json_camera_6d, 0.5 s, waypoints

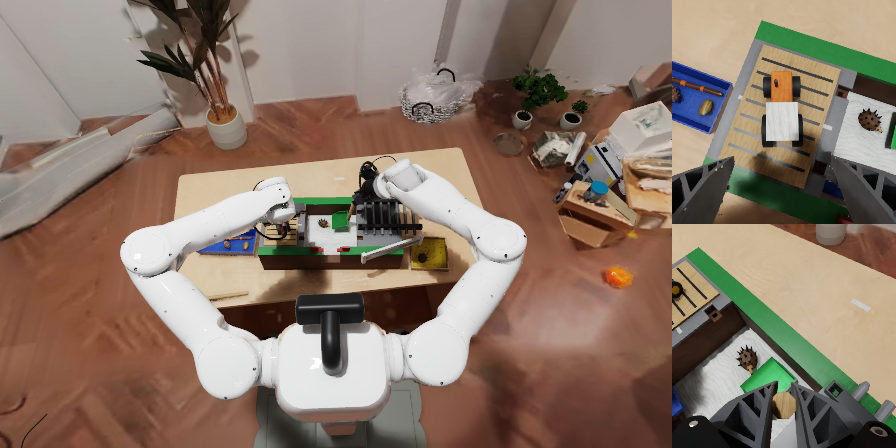R 66 -85 1281, -49 11 86, 70 -54 47, 12. L -171 -12 1220, -10 18 98, 95 -28 15, 62. Camera 1273, -2 -52 -86
{"right": {"position": [0.066, -0.085, 1.281], "rotation": [-0.522, -0.831, -0.191, 0.696, -0.545, 0.468], "gripper": 0.012}, "left": {"position": [-0.171, -0.012, 1.220], "rotation": [-0.304, -0.942, 0.144, 0.948, -0.283, 0.146], "gripper": 0.062}}

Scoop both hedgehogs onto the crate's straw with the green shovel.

{"right": {"position": [0.065, -0.082, 1.290], "rotation": [-0.523, -0.831, -0.192, 0.695, -0.546, 0.468], "gripper": 0.000}, "left": {"position": [-0.170, -0.011, 1.220], "rotation": [-0.304, -0.942, 0.145, 0.948, -0.283, 0.146], "gripper": 0.062}}
